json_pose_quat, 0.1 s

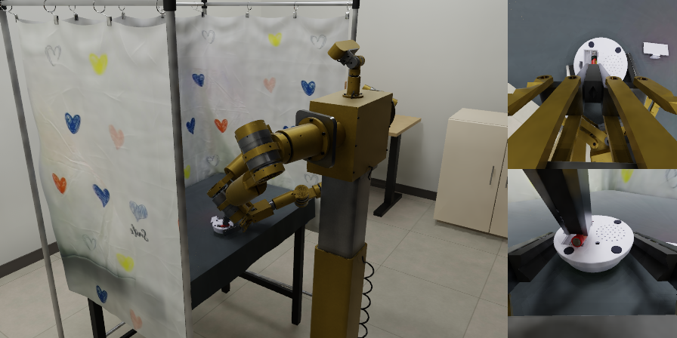R 394 200 19, 58 75 -32, 79 -61 -1, 85. L 369 192 59, 28 17 -94, 64 -77 5, 0. Camera -675 1445 875, 55 -76 -34, -81 -59 0
{"right": {"position": [0.394, 0.200, 0.019], "rotation": [0.260, -0.731, -0.354, -0.522], "gripper": 0.085}, "left": {"position": [0.369, 0.192, 0.059], "rotation": [0.033, -0.926, -0.338, -0.166], "gripper": 0.000}}

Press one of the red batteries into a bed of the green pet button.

{"right": {"gripper": 0.044}, "left": {"position": [0.373, 0.196, 0.057], "rotation": [0.037, -0.926, -0.338, -0.164]}}
